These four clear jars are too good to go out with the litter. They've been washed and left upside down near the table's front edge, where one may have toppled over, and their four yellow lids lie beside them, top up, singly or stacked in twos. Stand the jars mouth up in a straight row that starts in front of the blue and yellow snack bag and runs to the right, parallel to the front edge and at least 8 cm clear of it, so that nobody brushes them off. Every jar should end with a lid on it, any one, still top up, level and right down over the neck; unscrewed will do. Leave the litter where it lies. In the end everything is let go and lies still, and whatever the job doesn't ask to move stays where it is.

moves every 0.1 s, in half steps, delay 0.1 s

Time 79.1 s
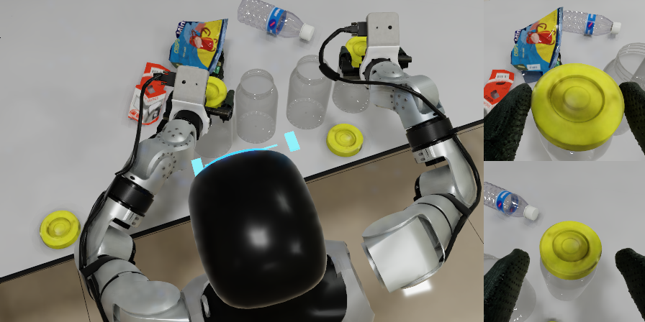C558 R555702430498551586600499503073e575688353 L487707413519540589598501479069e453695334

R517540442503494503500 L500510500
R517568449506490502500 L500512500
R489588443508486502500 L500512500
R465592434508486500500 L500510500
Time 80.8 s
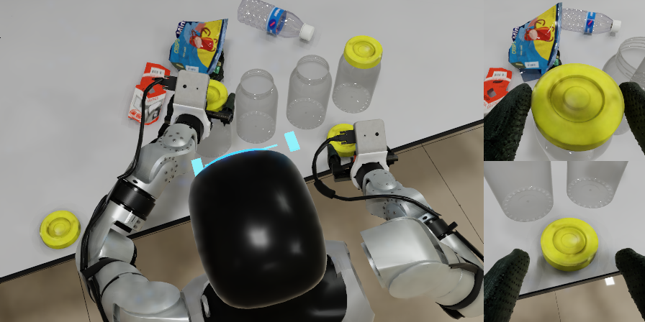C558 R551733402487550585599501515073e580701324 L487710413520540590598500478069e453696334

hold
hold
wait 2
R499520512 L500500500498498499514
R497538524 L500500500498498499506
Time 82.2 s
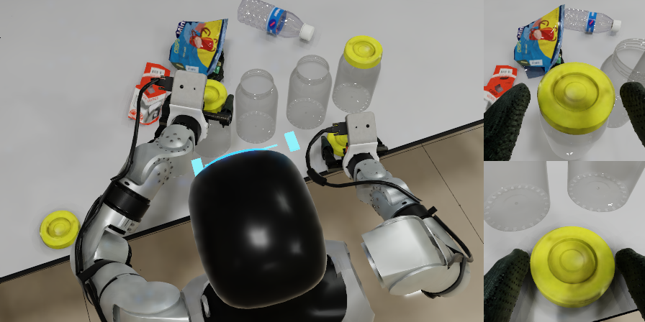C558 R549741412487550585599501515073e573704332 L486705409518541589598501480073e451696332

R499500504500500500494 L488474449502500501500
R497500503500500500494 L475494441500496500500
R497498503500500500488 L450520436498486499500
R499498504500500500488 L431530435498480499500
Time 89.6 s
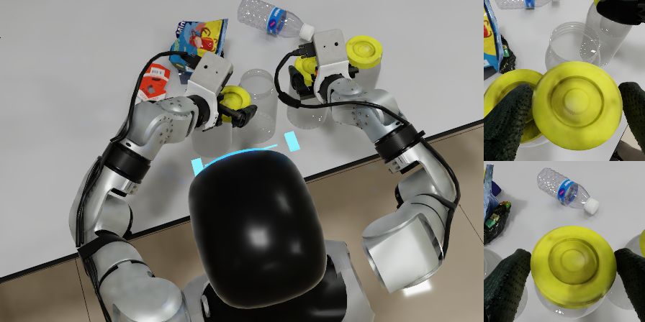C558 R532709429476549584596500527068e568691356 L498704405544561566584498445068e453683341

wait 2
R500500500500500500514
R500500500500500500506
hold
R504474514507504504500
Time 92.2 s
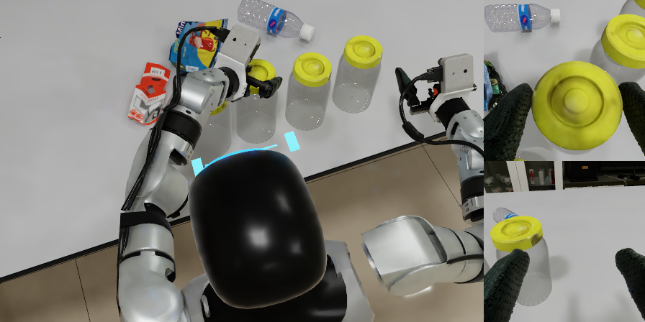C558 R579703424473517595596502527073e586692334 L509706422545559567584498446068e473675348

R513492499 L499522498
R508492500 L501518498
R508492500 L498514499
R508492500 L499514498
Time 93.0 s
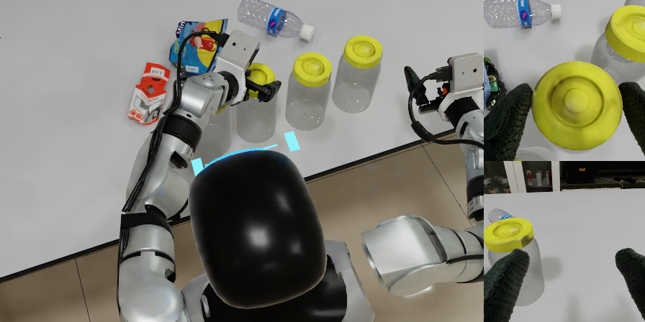C558 R581702424474516595596501527073e586691334 L508709421545559567584498446068e473676348

L498504499
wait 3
L498500499
L498498499
L498498499498500501514
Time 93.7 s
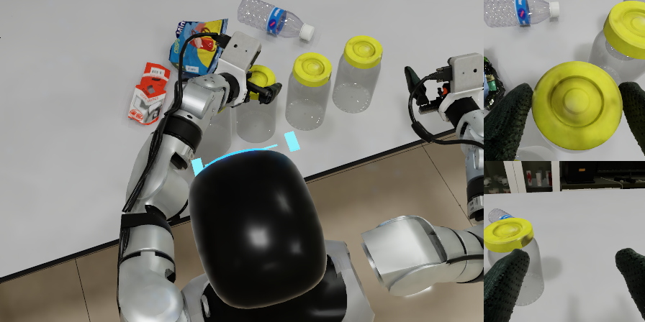C558 R581702424474516595596501527073e586691334 L509709421544560567584499445068e473676348

L498498499498500501506
L498500501
L504498501
L502484494
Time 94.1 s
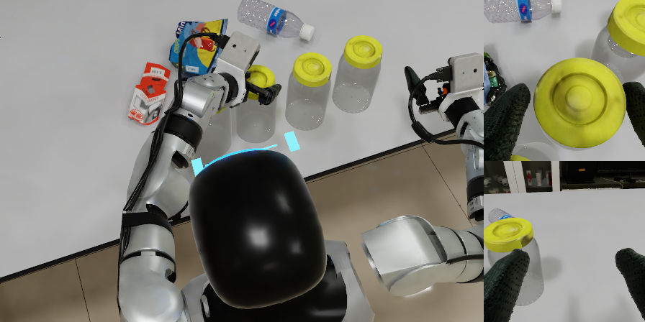C558 R581702424474516595596501527073e586691334 L508710421543561566584499446073e473676348

L497472489
L498462479
L498462470
L492464462
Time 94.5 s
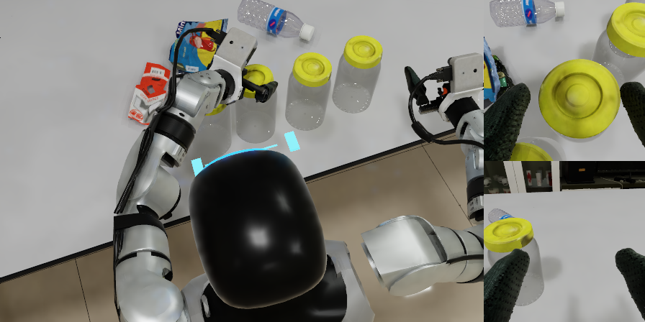C558 R581702424474516595596501527073e586691334 L506706419542561567584502446073e469676348

L494466457
L484470448502502492500
L473470440507500491500
L456472429512496487500
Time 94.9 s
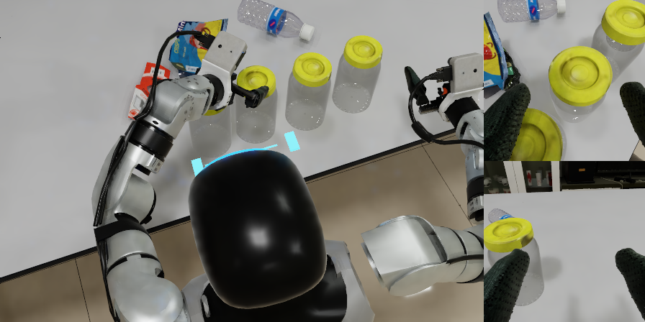C558 R581702424474516595596501527073e586691334 L501702412541561568585501447073e460678344

L443470421516494486500
L423474411523486484500
L414472409528482483500
L409476410532478484500
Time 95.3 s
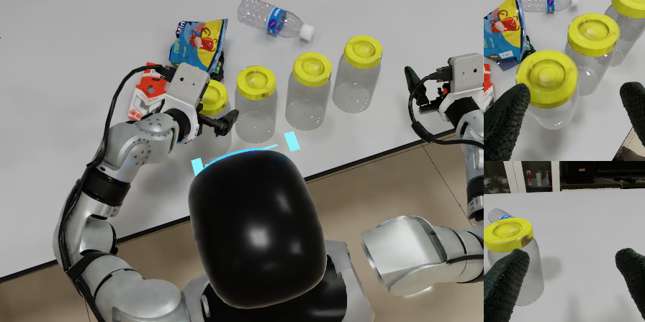C558 R581702424474516595596501527073e586691334 L489702401539555574588500453073e447687334

L411468418535478485500
L414470432535476487500
L422466446534478489500
L440466468529482494500
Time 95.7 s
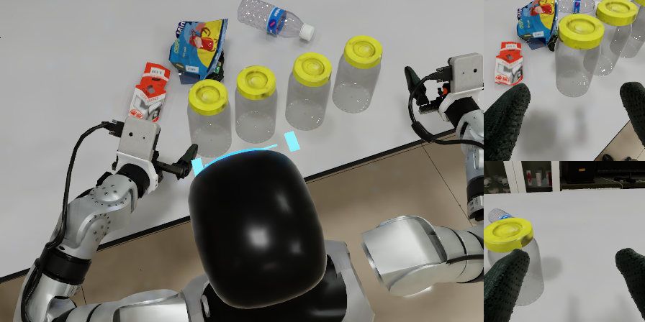C558 R581702424474516595596501527073e586691334 L471703383531541586595497468073e437696307

L453468482524488496500
L473474494515494498500
L482486497508496500500
L490490499
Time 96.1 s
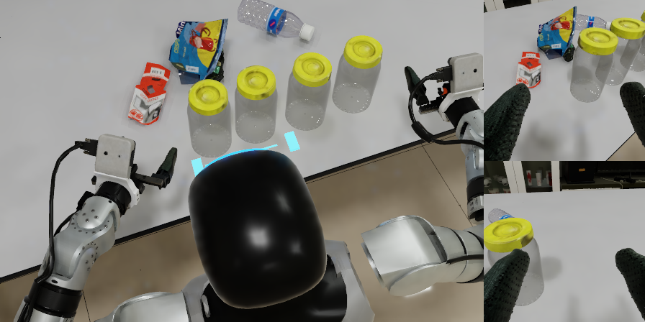C558 R581702424474516595596501527073e586691334 L465700380526530592596497474073e437696297

L492496500
L492500498e504506499
L492500498
L494502498
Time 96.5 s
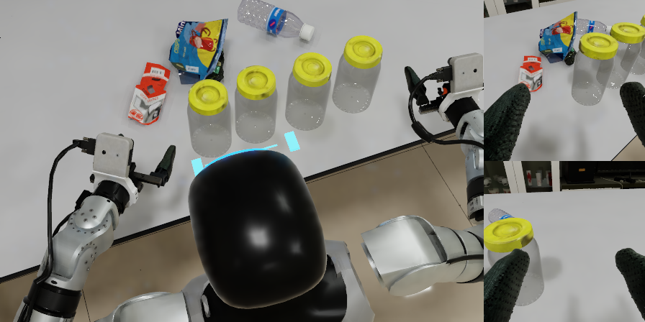C558 R581702424474516595596501527073e586691334 L465699380526529592596498474073e437697297

hold
hold
hold
hold
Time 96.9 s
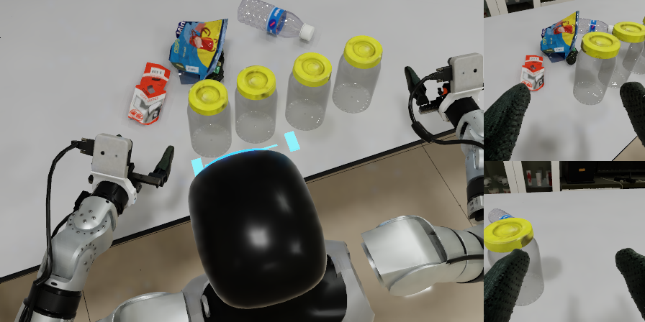C558 R581702424474516595596501527073e586691334 L464699380525529592597498474073e437697296

hold
R472492502492502498494
R445486505485504496494
R402482507474504495488
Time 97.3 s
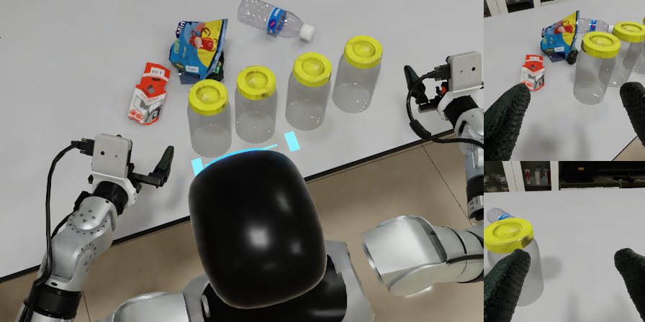C558 R579701424475518595597500525070e586690335 L464699380525529592597498474073e437697296

R377486508466506496488
R359492512462510495488
R355506511457512492488
R364524509457510492488
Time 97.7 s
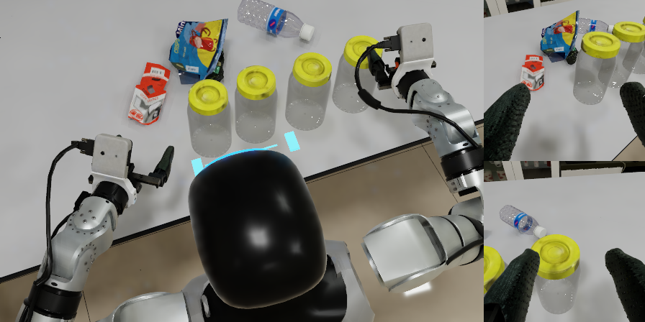C558 R562695427480531593598501521055e584688342 L464699380525529592597498474073e437697296

R376536506457508490488
R406542502467508491491
R420542498475504493495
R447534497485502494500
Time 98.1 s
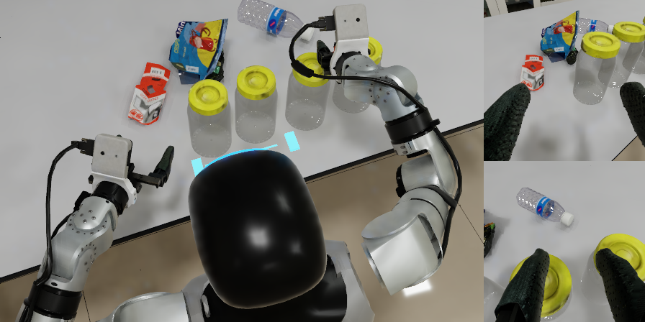C558 R538697430488551585599501513038e567687359 L464699380525529592597498474073e437697296

R457528498490498497500
R470522498
R477516500
R484506499
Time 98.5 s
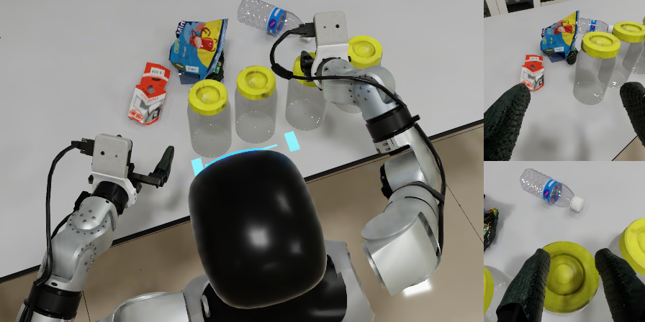C558 R533703429489557581599501513037e563688360 L464699380525529592597498474073e437697296

R485502500
R485504500
R484508499
R485508500
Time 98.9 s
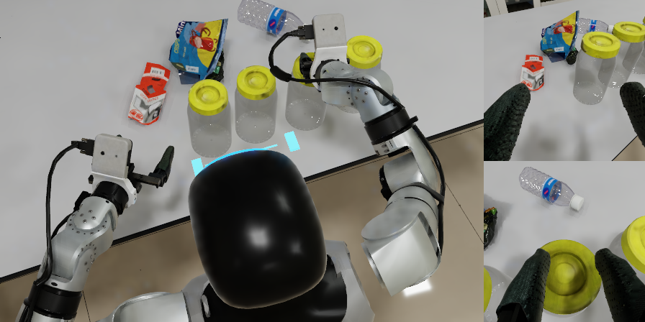C558 R533704429489557582599501512037e563689360 L464699380525529592597498474073e437697296

R486508498
R486508498
R486510498
R486510498
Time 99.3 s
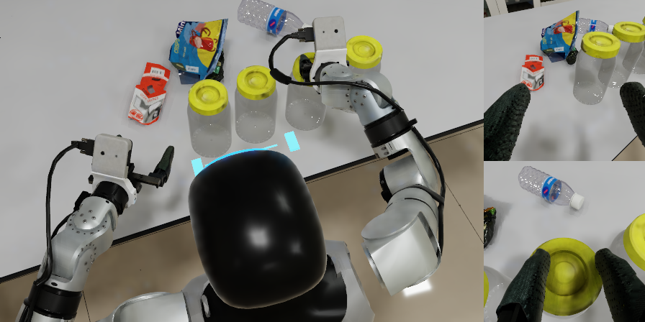C558 R533705430489556582599501512037e563690360 L464699380525529592597498474073e437697296

R487512496
R487510496
R487510494
R487510494
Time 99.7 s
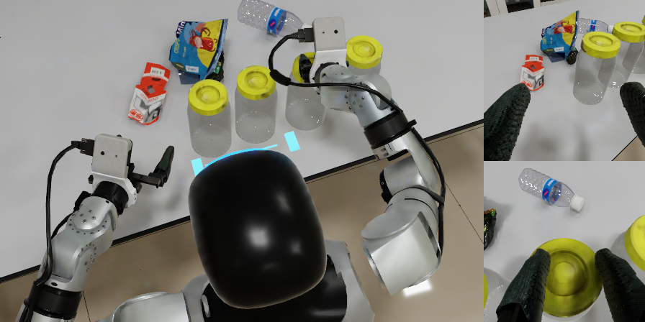C558 R533706430489555583599502512037e563690359 L464699380525529592597498474073e437697296

R487510494
R487510494
R489510495
R491508495
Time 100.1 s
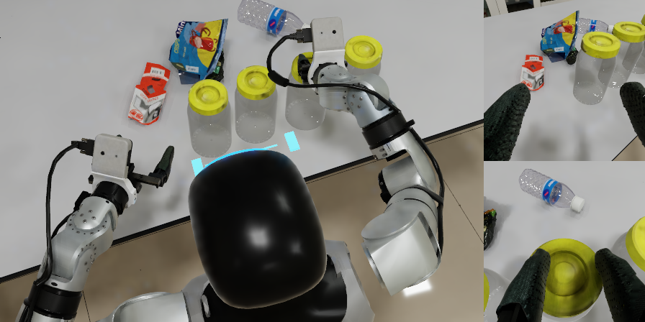C558 R532706430490555583599501512037e562690359 L464699380525529592597498474073e437697296

R495508496
R495508496
R497508497
R497508497
R497506497
R497508497
R497508497
R497506497
R497508497
R497508497
R497506497
R499502498
R498498499
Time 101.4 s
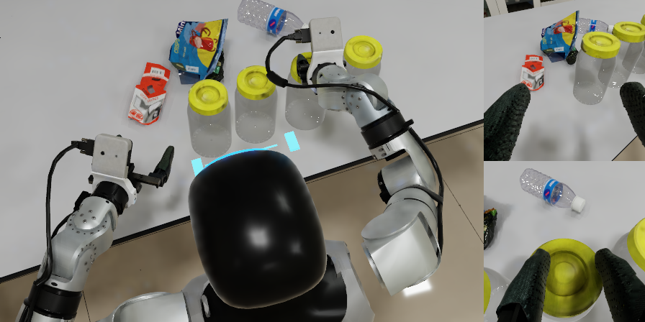C558 R532706430490555583599500513037e562690360 L464699380525529592597498474073e437697296

R498490499
R500484500
R503470497
R505458497
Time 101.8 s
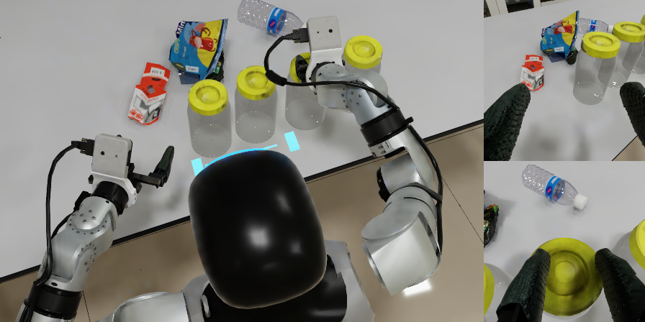C558 R531705429489557581599499514037e562689360 L464699380525529592597498474073e437697296

R530452482508502502537
R554448470515504504537
R587450456525504507524
R603452453533502509506
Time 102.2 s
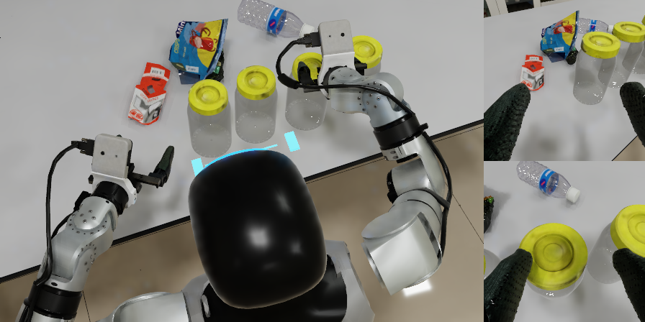C558 R538704424490558581599498514071e567690356 L464699380525529592597498474073e437697296

R608450458537500510500
R600440470543500510500
R584444482540502507500
R571446491536504506500
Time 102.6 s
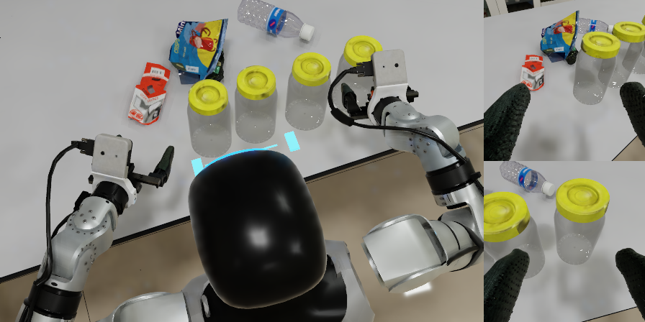C558 R556705414486549586599501515074e582693340 L464699380525529592597498474073e437697296

R545444504529504502500
R524454509521504500500
R511462512515502498500
R510468509513504499500
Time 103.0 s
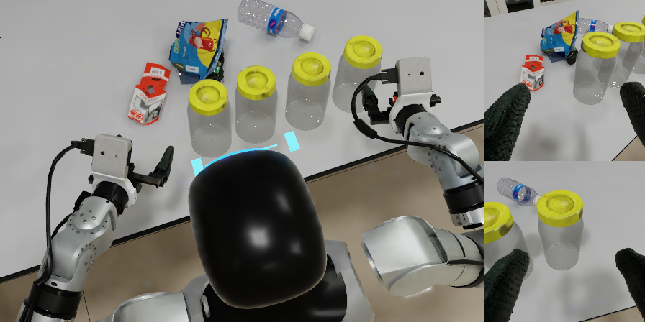C558 R562701412486541590599502515074e585693333 L464699380525529592597498474073e437697296

R510472507511504499500
R512472508511504499500
R509480507507502498500
R505488504
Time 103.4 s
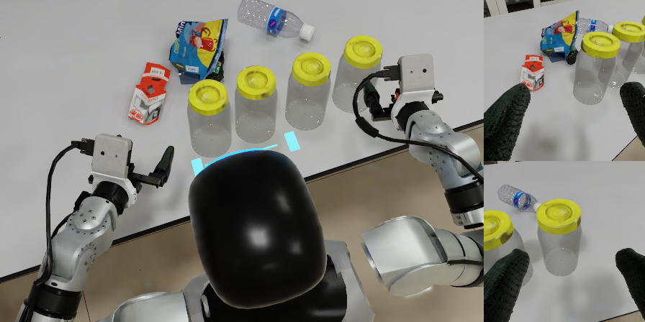C558 R563699413486538592599502514074e586693333 L464699380525529592597498474073e437697296

R504494501
R502496501
hold
hold
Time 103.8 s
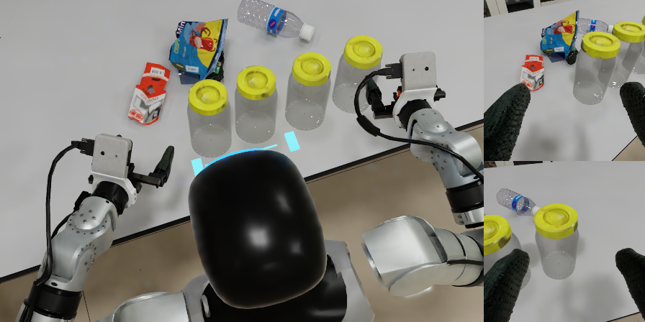C558 R563698413487536592599501514074e586692333 L464699380525529592597498474073e437697296

hold
hold
hold
hold
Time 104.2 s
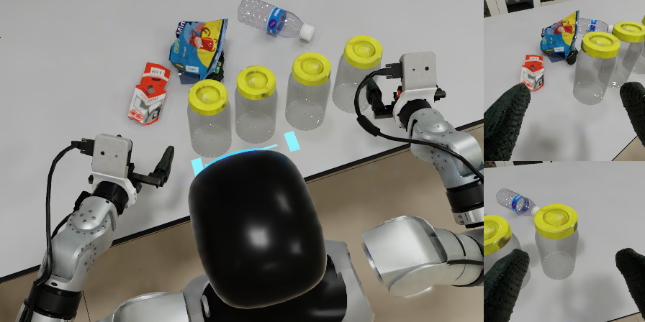C558 R563698413487536592599501514074e586692333 L464699380525529592597498474073e437697296

hold
hold
hold
hold
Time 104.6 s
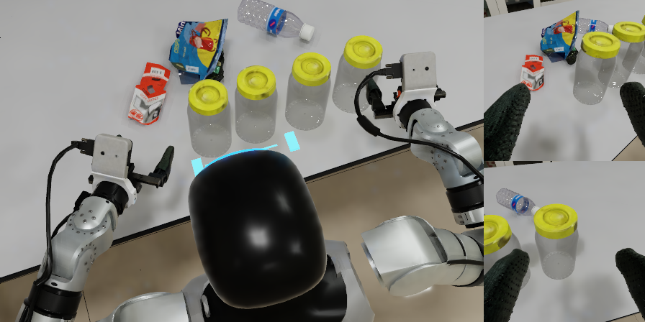C558 R563698413487536592599501514074e586692333 L464699380525529592597498474073e437697296

hold
hold
hold
hold
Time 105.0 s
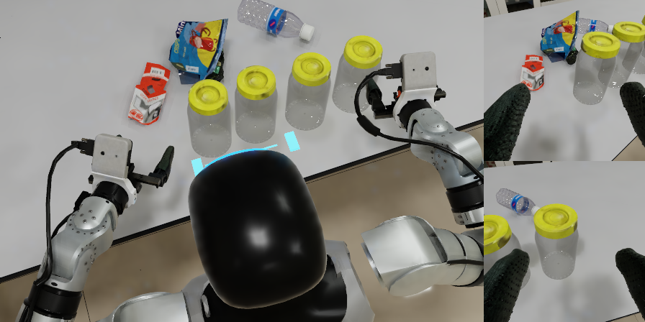C558 R563698413487536592599501514074e586692333 L464699380525529592597498474073e437697296

done
